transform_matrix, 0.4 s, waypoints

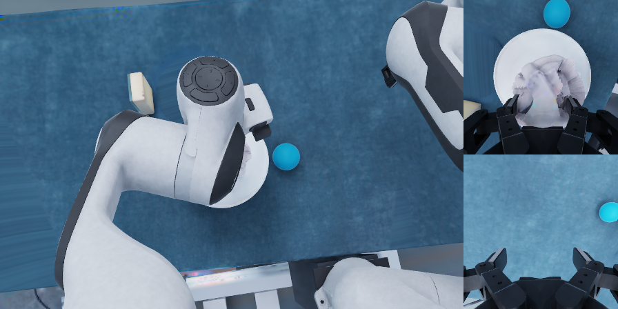R 388 -367 271, 0 0 -100, -16 99 0, 85. L 320 7 206, -1 0 -100, -97 -23 1, 56. Camera 125 10 994, 22 -3 -97, -15 -99 0
right matrix: -0.987 -0.161 0.000 0.388 -0.161 0.987 0.002 -0.367 -0.001 0.002 -1.000 0.271; gripper: 0.085
left matrix: 0.233 -0.973 -0.009 0.320 -0.973 -0.233 0.003 0.007 -0.005 0.008 -1.000 0.206; gripper: 0.056

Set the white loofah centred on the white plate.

right matrix: -0.987 -0.162 -0.002 0.387 -0.162 0.987 0.004 -0.367 0.002 0.005 -1.000 0.271
left matrix: 0.220 -0.976 0.000 0.318 -0.975 -0.220 0.003 0.009 -0.003 -0.001 -1.000 0.183; gripper: 0.017
